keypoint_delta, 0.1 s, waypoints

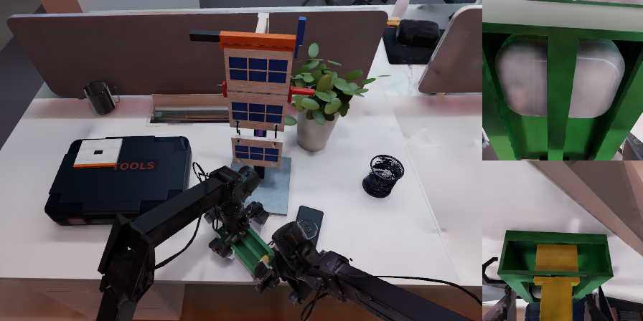R 39 757 280, -41 82 41, -70 0 -71, 48. L -15 782 331, 18 97 -19, 70 1 72, 87. Camera 815, -3 79 61, 100 3 0

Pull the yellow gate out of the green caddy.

R501502500503501502498501494 L500500502505500502498500496
